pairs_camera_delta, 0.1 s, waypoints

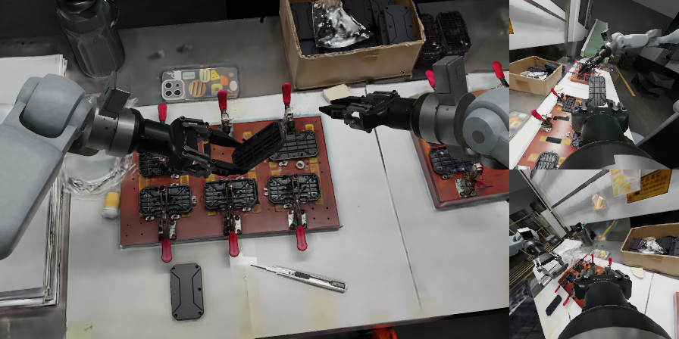R 128 -108 1001, -70 -16 70, 69 -42 59, 29. L -24 -20 959, 89 20 41, 13 74 -66, 56. Camera 1063, 0 -43 -90

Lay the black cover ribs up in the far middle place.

R: position x=-21 y=-17 z=+33 rotation rx=-1.4 ry=+11.6 rz=-0.5 grip=-17 | L: position x=-31 y=-14 z=+24 rotation rx=+3.8 ry=-10.0 rz=+6.4 grip=-16
